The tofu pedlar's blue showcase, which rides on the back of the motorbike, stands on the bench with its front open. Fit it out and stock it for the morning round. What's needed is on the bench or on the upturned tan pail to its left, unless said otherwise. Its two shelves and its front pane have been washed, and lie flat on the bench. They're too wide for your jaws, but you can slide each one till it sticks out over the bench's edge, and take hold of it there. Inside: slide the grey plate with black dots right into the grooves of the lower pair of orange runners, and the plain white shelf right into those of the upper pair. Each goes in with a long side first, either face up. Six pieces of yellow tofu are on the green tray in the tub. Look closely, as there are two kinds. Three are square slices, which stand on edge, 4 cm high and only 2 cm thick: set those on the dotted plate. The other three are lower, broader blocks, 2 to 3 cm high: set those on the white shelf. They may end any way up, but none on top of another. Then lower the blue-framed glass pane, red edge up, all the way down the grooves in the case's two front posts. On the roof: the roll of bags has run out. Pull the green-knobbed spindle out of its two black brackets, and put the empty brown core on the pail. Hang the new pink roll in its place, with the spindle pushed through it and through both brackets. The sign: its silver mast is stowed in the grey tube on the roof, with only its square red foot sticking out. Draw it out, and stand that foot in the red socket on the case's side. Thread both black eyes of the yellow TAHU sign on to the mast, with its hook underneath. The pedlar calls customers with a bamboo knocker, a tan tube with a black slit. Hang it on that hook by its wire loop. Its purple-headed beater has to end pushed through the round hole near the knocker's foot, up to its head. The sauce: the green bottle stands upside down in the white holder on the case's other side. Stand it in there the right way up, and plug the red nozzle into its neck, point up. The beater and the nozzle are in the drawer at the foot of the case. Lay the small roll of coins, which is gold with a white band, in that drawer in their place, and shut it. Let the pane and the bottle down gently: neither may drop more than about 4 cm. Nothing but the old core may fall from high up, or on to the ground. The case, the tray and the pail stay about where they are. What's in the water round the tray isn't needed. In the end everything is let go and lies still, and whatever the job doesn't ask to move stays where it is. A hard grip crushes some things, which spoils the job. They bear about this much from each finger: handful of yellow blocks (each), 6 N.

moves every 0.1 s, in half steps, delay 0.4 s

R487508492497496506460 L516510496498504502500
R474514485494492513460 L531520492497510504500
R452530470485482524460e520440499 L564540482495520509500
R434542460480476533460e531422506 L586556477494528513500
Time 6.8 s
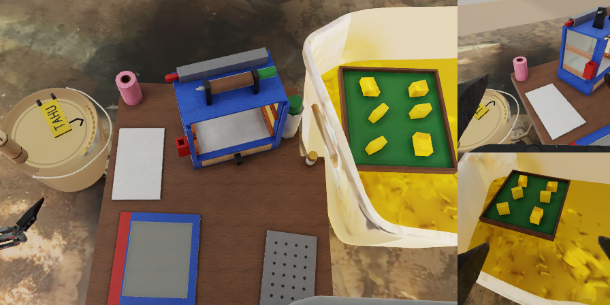C566 R632662302477558578595497531102e616631160 L407661314542526587590502456101e416655171

R431554450477474537468 L599562473492530515500
R429552449477476539480 L599562473490530515500
R429550451477476539493e543448533 L603562471490532513500
R427548453477474537500e550444544 L603562473492532513500
R427552449475472538500 L603562471492532513500
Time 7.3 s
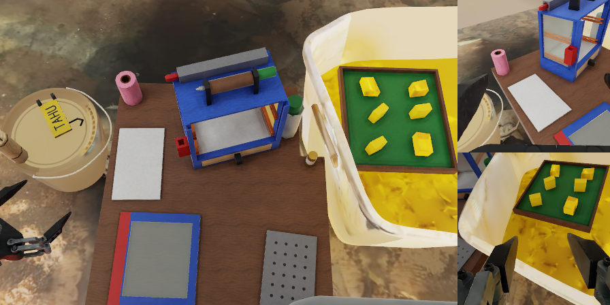C566 R620667295455559567588518543044e620622161 L419670311552533579582507443101e416653171

R427550449477474539500 L603560471492532513500
R429552453477478537500 L601560471492532513500
R430552457474480536500 L603560471492532513500
R433554464472488534500 L603560471492532513500
R438556470472494530500 L603558471492532513500
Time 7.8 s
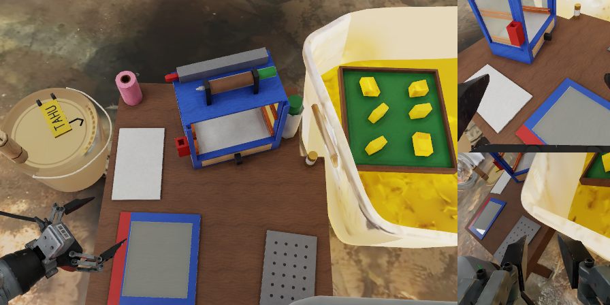C566 R601678283423548542564554555031e631612171 L443686304565546560562512423101e410649172

R440560475469502526500 L603558471492532513500
R443562483467508524500 L603558471492532513500
R448566488464518521500 L603558471492532513500
R451570494462522517500 L603558471492532513500
R451570496460524515500e521502556 L603558469492532513500
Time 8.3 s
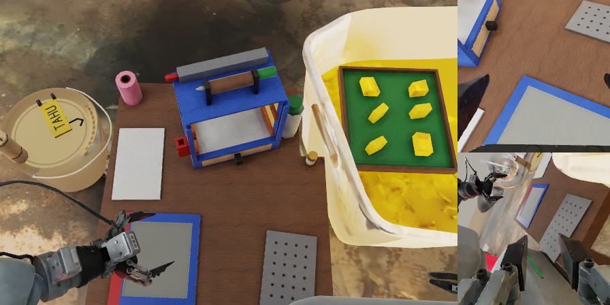C566 R584690274408530524538581545031e641612186 L467702297571560537538512408101e399647182

R452570500459526513500 L601558471492532513500
R454562500472518516500 L597558473492532513500
R475548497485510510500 L560532484497520506500
R494558499485508508500 L563530486497518506500
R492546501489508507500 L537524491497512506500
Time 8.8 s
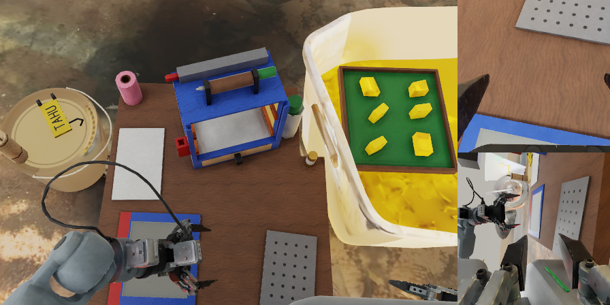C566 R572706275409523534528596510031e647614199 L491718289569571513511508401101e387652207

R486562516498506518500e451640414 L549520490496514502500
R491580527505504526500 L547530490497516506500
R502588534509506525500 L547524488497514504500
R509576535510504519500 L530516494497508504500
R509556525507502511500 L512508500
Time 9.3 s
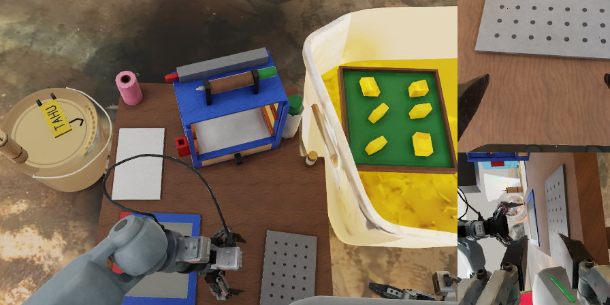C566 R567719274410519539518598494031e648625207 L506727285564577499493504400101e392666226

R508538515503502508500 L506502501
R507516509e497516523 Le507506491
R502508504e506500515 Le507506489
hold
hold
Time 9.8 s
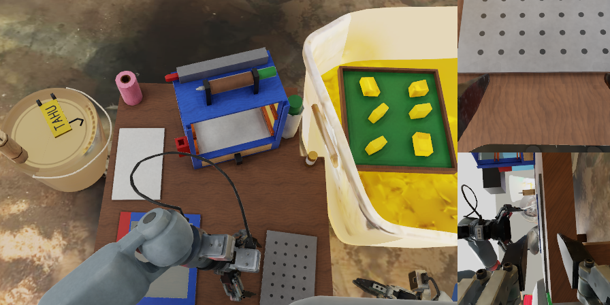C566 R566735279409500541500600500031e634657201 L513732283561579492485501401101e397673233

hold
hold
L500518500
L500534500
L500542498
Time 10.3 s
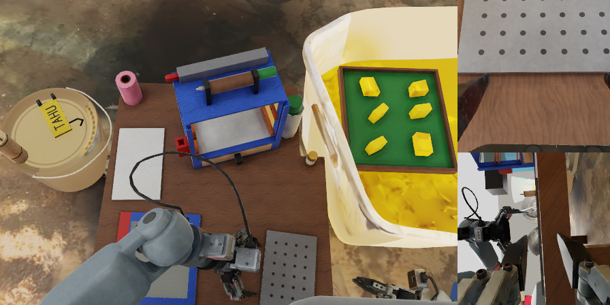C566 R566737280409499541499600500031e633659203 L513732283561579492485501401101e398674233

L499540496
L509526495
L519512493e523520487
L537502493499496494500e532526482
L550500494499492490500
L551502491499492492500
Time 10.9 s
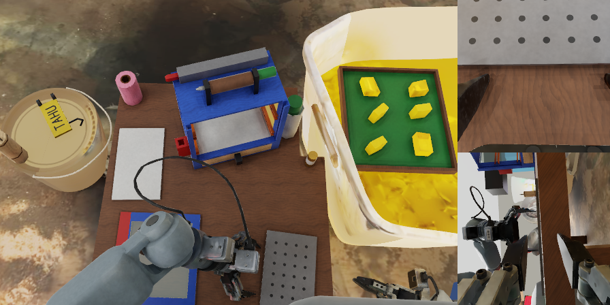C566 R567737280409499541499600500031e633659203 L513739284561579492485501401101e400675231

L553500489499492492500
L555502487497492492500
L555502487497492490500e546528468
L543502490499494492500e540524469
L529502490497496494500
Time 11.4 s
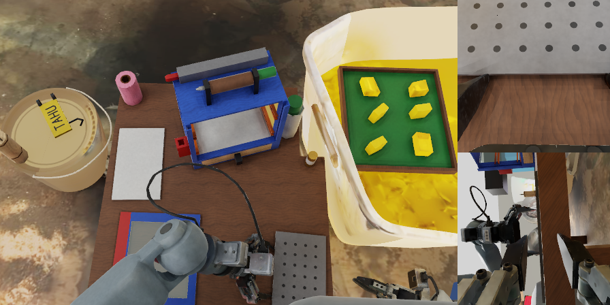C566 R567737280409499541499600500031e633659203 L523740283565576495490502401101e407681228

L512502498
L504502499
hold
hold
R484500502500500500491 L496484499
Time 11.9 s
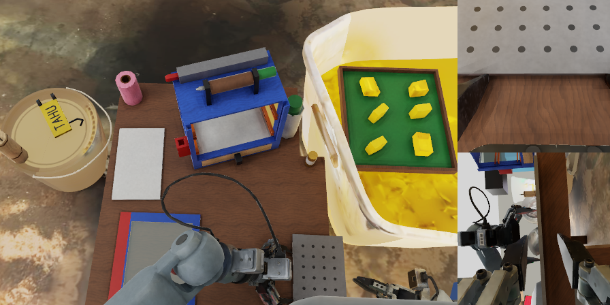C566 R567737280409499541499600500031e633659203 L533740281570572497495501400101e414685223

R470500506500500500491 L490464499
R453496510502502500493 L465450511502494500500
R447496511 L442448521504488499500
R457494508e499504506 L412466533504480501500e468464438
R471496508e504502512 L396478541504474501500e472458421
R484500502500498500477 L386488543502470500500
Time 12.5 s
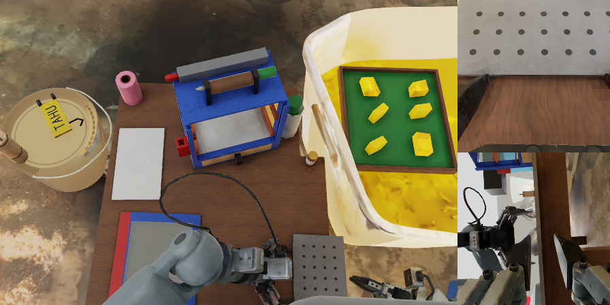C566 R563737281409500542500600500023e633660203 L532736281570571497496501400101e413684221

R492498499500498502477 L385488543502470500500
R496498501500500502486 L383490543502470502500
L383490543504472501500
Re509494511 L385490543504472501500
Re510492513 L383492543502470504500
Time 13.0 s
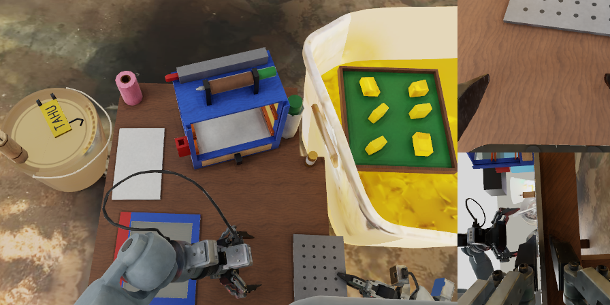C566 R556736283409499542499600501009e633661204 L510729290570571513516503401101e406675208

R499502496 L383492543502470502500
L385490545502470502500
L389494548502468502500
L400494551502468502500
L412498556498464502500
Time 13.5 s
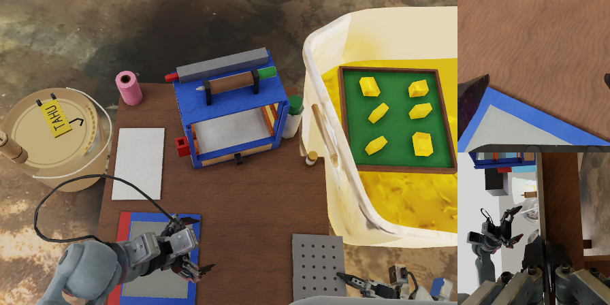C566 R556736283409498542499600501004e633660205 L482726300564570532540505408101e404665194

Re509492511 L421498562497462504500
Re510492513 L437496573497462504500
L445496578497460504500
L460500584495458505500
L473504588495456507500
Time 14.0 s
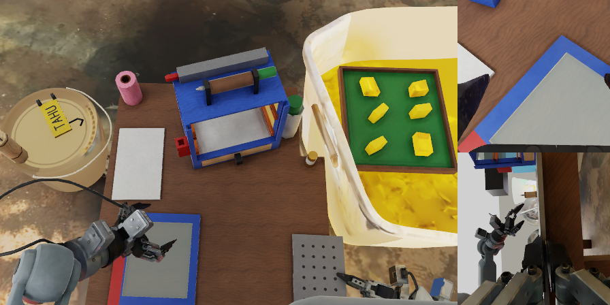C566 R556736283409498542499600501004e634660205 L458725313551572548565506424101e408665189

L486506593491454507500
L473528590480446515500e302344719
L465548591470434518500e368394743
L448554595467426522500e430446745
L436552585467430524500e477480715
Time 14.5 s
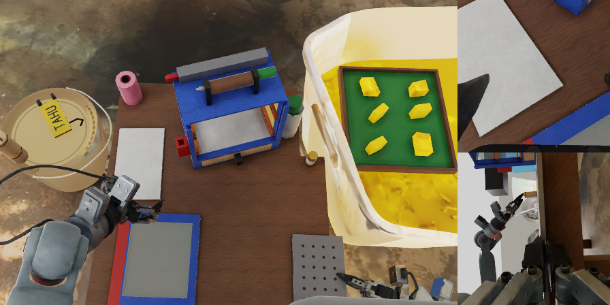C566 R556736283409498542499600501004e635659207 L448724334532572562586505450101e405670201

L437542579471438526500e509506682
Re507494509 L453522560480458521500e519508635
Re507494511 L484504546491478511500e517506585
L499498524499492504500
L503498508
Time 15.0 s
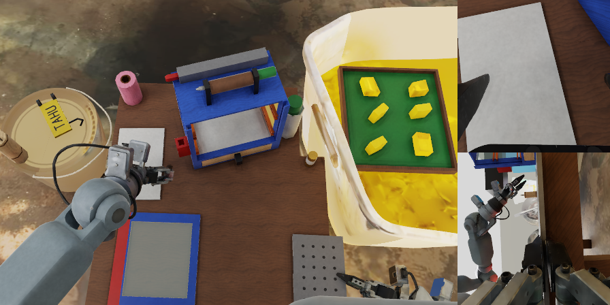C566 R556736283409498542499600501004e635659207 L446729352505581559599504485101e387659234

hold
L502496502
L502496502
L502496502
L502496502
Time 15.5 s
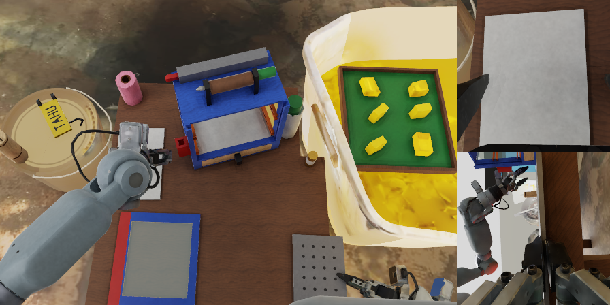C566 R556736283409498542499600501004e635659208 L442731359491584553599511500101e389660250

hold
hold
hold
hold
R500484500
R500466500
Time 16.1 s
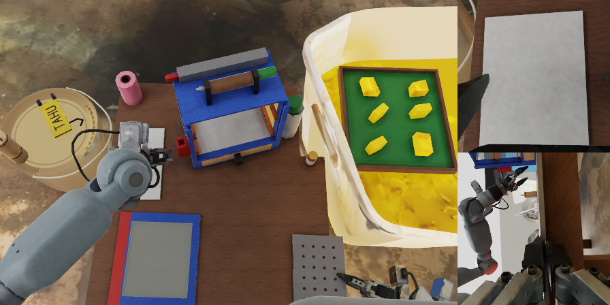C566 R556736283409498542499600501004e636658208 L442731360491584553599511500101e389660250

R484432502510500497496
R467406508521500493496
R444388507535500491496
R432384507543500488496
R430388507543500486496
R435394510543502486496e512458486
R441408514544502484496e506472483
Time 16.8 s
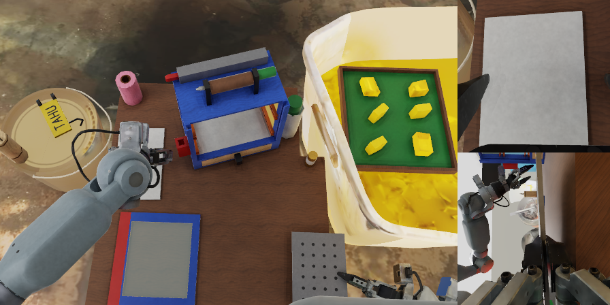C566 R553726283410502543507599510004e641648207 L442731360491584553599511500101e389660250

R448418519544504484496
R457434526546504480496
R461446527546504478496
R466454533544506478496
R466456535544506478496
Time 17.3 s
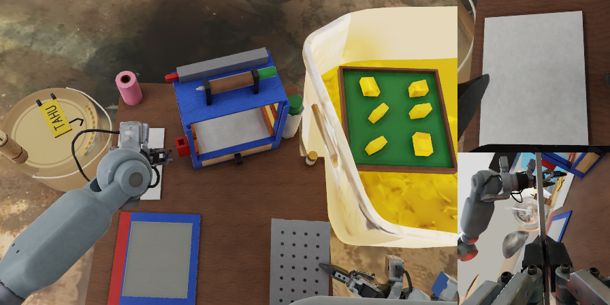C566 R538706285411501545524586545004e645638205 L442731360491584553599511500101e389660250

R466458535546506478496
R468458536546508478496e478534473
R470464534544508478496e473540465
R472466532544508478496
R473472528543506476496
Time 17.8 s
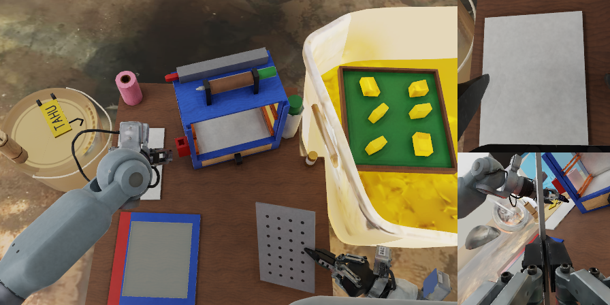C566 R530698291413504550544555572004e644638204 L442731360491584553599511500101e389660250

R473476526543506474496
R475482523543508474496e459546463
R476488521541508475496e452550458
R480496519539508473496
R482500516541508471496
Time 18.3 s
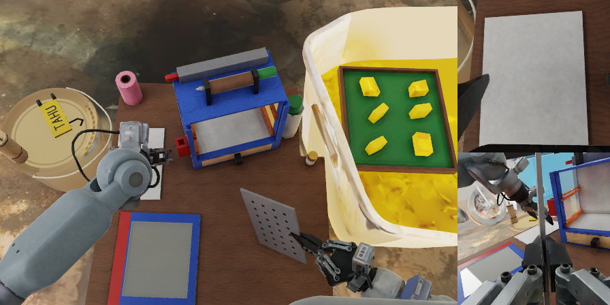C566 R523694298417504556556512582004e638647198 L442731360491584553599511500101e389660250

R482504514539510471496
R483510512537510471496
R482516514536508469496
R482520516536508469496
R483524524536510469496e441544479
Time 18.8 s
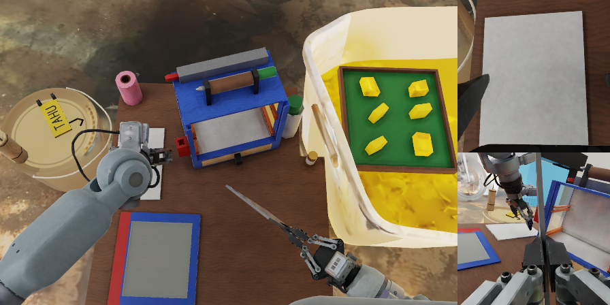C566 R518696302422504563558466574004e628657190 L442731360491584553599511500101e389660250

R481528529536510467496e440544486
R482532535534510465496
R483534538534510465496
R481538543534510465496
R480542547534510465496
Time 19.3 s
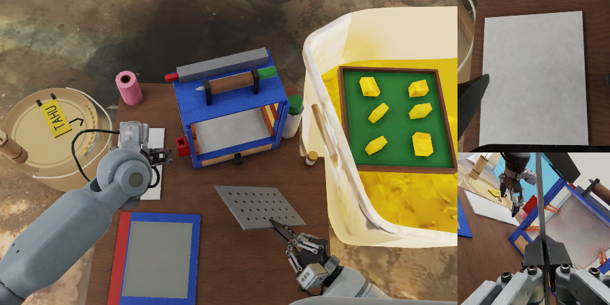C566 R513703306428504570546428552004e616667185 L442731360491584553599511500101e389660250

R480544549534510465496
R480546551532510466496
R482546551528510468496
R484542548526508470496
R489528538516504484496
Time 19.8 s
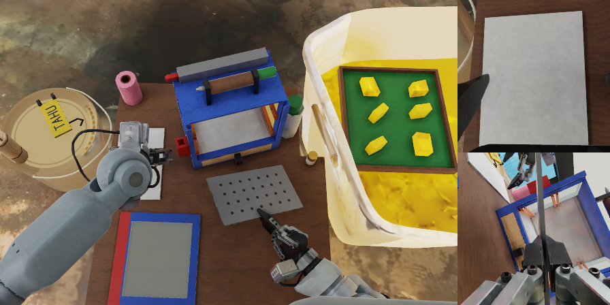C566 R509713316435503576521405522004e604678187 L442731360491584553599511500101e389660250

R496516529503502496496
R500504518
R501496510
R501494506
R501494506
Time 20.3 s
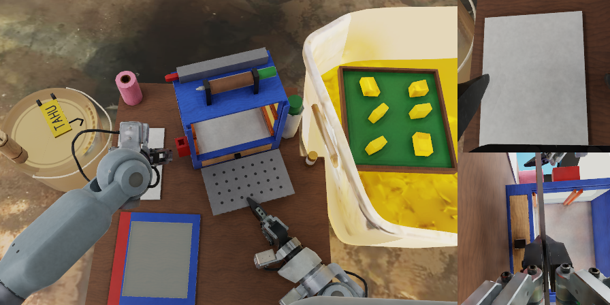C566 R505724325440501580499400501004e596686195 L442731360491584553599511500101e389660250

R501494506
R501494506
R503494506
R503496506
R502498504
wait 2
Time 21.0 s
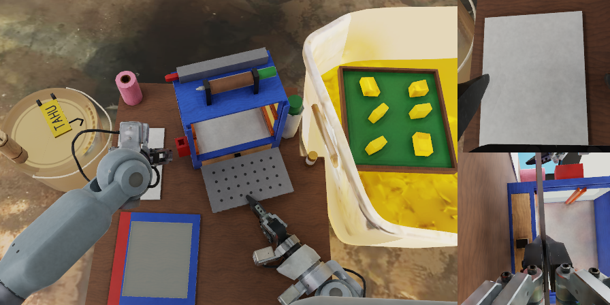C566 R504724326440502580499400501004e595687196 L442731360491584553599511500101e389660250

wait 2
R497500506
R494500513498500500496
R492500519
R491500521
R491500523
R493502523
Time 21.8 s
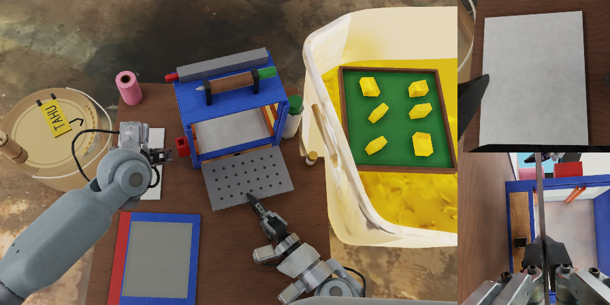C566 R504724328441502581499400502004e595687197 L442731360491584553599511500101e389660250

R493502521
R493502521
R492502519
R492502517
R495502509
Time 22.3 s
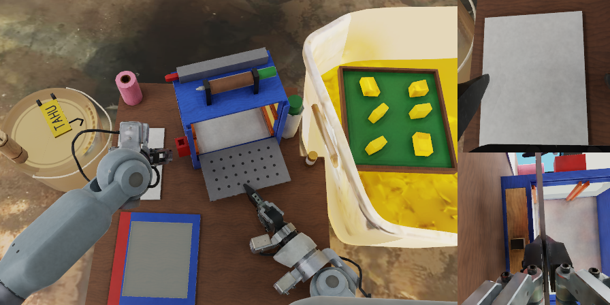C566 R503724334441502581499400502004e593689201 L442731360491584553599511500101e389660250

R498502502e509500509
Re509498507
hold
hold
hold
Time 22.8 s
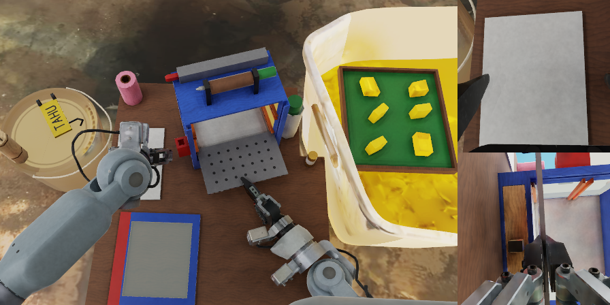C566 R502724337441502581499400502004e591691204 L442731360491584553599511500101e389660250

R496502515
R492502529
R489500544
R486500550498500498496
R487500554
R487500554e495510555
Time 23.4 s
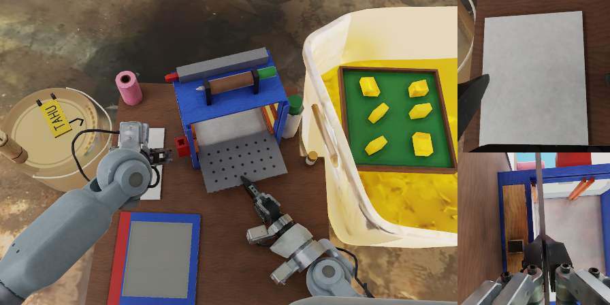C566 R501724339441502580499400502004e592691206 L442731360491584553599511500101e389660250

R489502542e504506548
R492502529
R496502513
R499502504
hold
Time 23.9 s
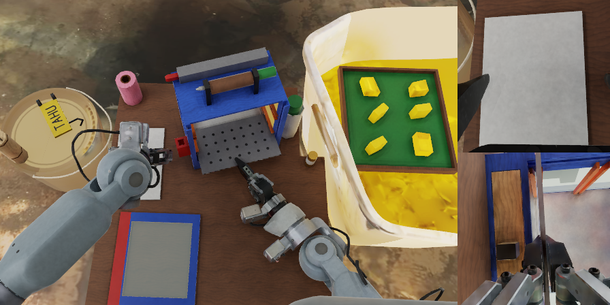C566 R498724351441503580499400503004e589694216 L442731360491584553599511500101e389660250

hold
R500502500500500500514
R500502500500500500509
R500500500500500500507
hold
hold
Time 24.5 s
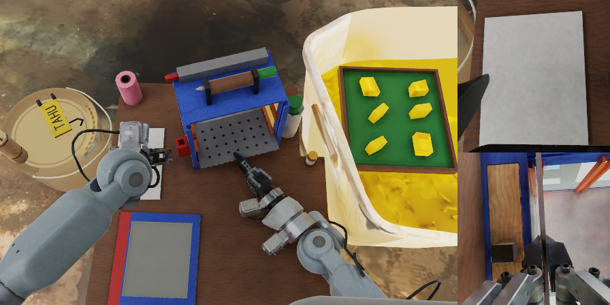C566 R497724354441503580498400503005e589695219 L442731360491584553599511500101e389660250

hold
R504500483
R508500467
R515504460491502493500
R518504463484506488500
R516494484476508483492
R516496500469510478492e516494496
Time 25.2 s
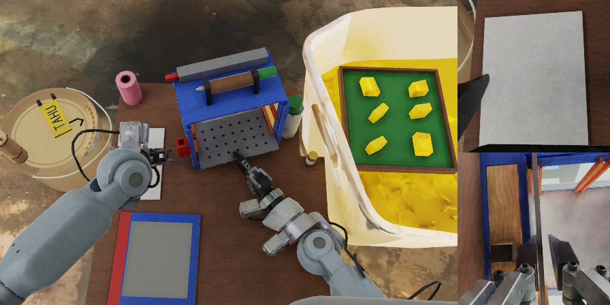C566 R498723352441503581499400502013e589694218 L442731360491584553599511500101e389660250

R509482521482508486500e507502519
R496482531495502495500
R490496535
R491502539500500498505
R489504540500500500505
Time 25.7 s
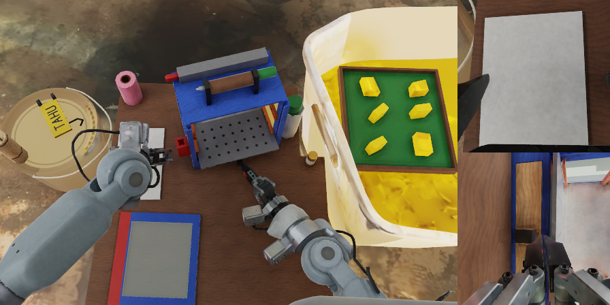C566 R502726347448526581486404522002e593692213 L442731360491584553599511500101e389660250

R491504539
R494504533e501502538
R495504527e507500535
R498504514
R501504504
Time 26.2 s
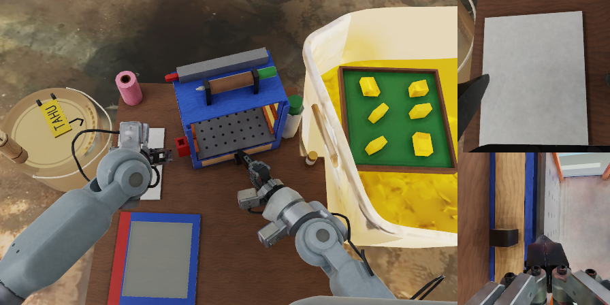C566 R500724356449528581485404523001e590694220 L442731360491584553599511500101e389660250

hold
hold
R508502483
R512500464
R505494429
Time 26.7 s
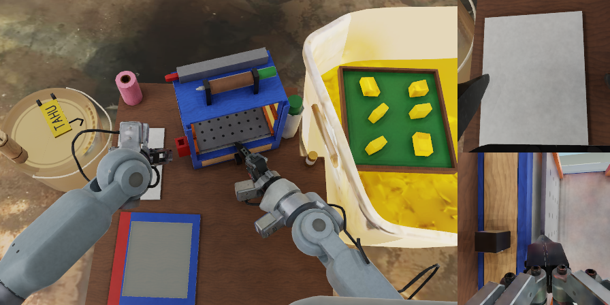C566 R499724360449528581485404523001e591695225 L442731360491584553599511500101e389660250

R496486406
R503458417
R519430443
R544400478500500502540
R556392493500500502540
R566388500504502503540
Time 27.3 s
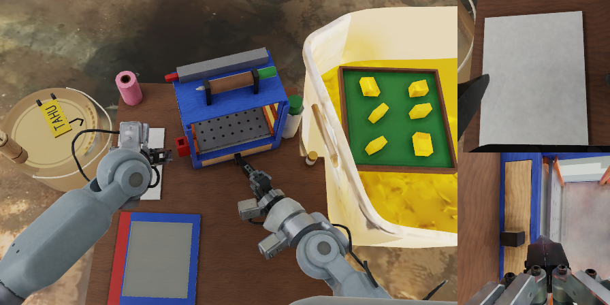C566 R500723347449529581484404524001e596692216 L442731360491584553599511500101e389660250

R570392499507504505532
R576402496509506511521
R580406498510508517511
R588418497513510523500
R593418498515512526500
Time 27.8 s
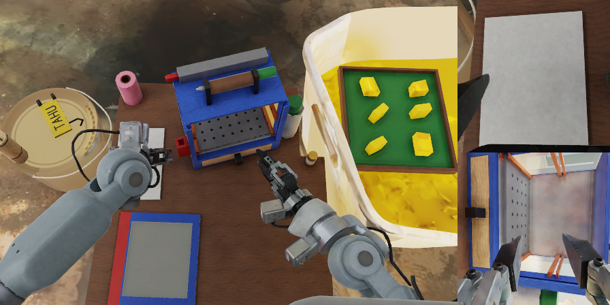C566 R513701342449528581486404524046e607685209 L442731360491584553599511500101e389660250

R598430498513514527500
R598428498516516528500
R600436497512516529500
R600444497510514531500
R605452499506514531500
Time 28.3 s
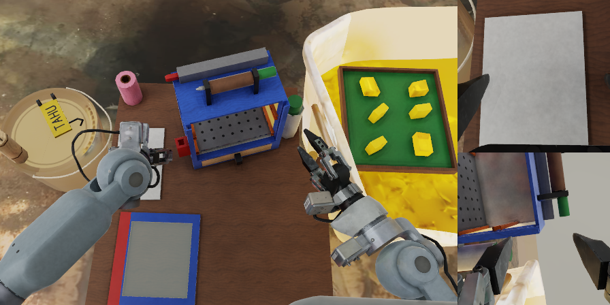C566 R533678342452509587507401514061e615676198 L442731360491584553599511500101e389660250

R609464500502514532500
R613472500498512533500
R615480501494510533500
R617492501490510534500
R617502501486510534500
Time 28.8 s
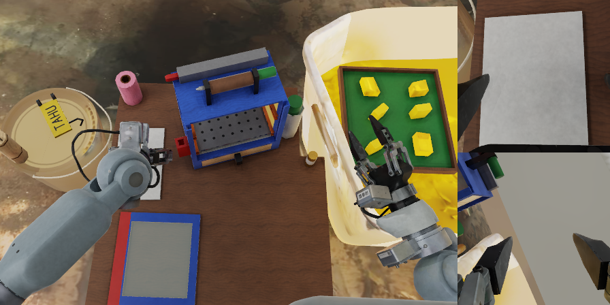C566 R558663342464489593537407503061e615669187 L442731360491584553599511500101e389660250

R619512501482508535500
R619516501482506535500
R612524506480506535500
R604532511478506533500
R589542519476506529500
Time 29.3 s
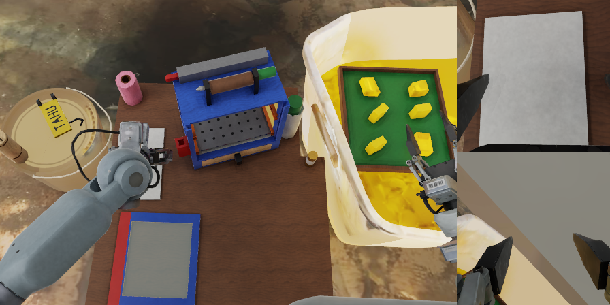C566 R586659343476487596566425506061e615665180 L442731360491584553599511500101e389660250

R578548526471506528500
R561556535469506526500e539488535
R550560542471506522500
R531576551466506520500
R519584556464506519500
